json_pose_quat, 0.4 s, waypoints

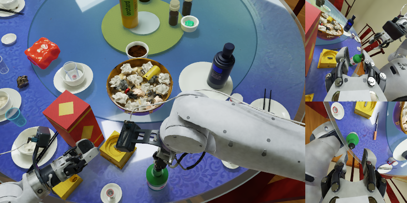R 351 19 256, 11 20 -97, 90 -43 2, 40. L 404 195 256, 46 -89 -3, -66 -35 67, 37. Camera 137 77 900, 51 -9 -85, -18 -98 0
{"right": {"position": [0.351, 0.019, 0.256], "rotation": [0.054, -0.840, -0.530, -0.102], "gripper": 0.040}, "left": {"position": [0.404, 0.195, 0.256], "rotation": [0.553, 0.704, -0.132, 0.427], "gripper": 0.037}}

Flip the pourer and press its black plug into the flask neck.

{"right": {"position": [0.340, 0.022, 0.257], "rotation": [0.054, -0.840, -0.532, -0.089], "gripper": 0.041}, "left": {"position": [0.400, 0.200, 0.252], "rotation": [0.564, 0.698, -0.119, 0.425], "gripper": 0.038}}
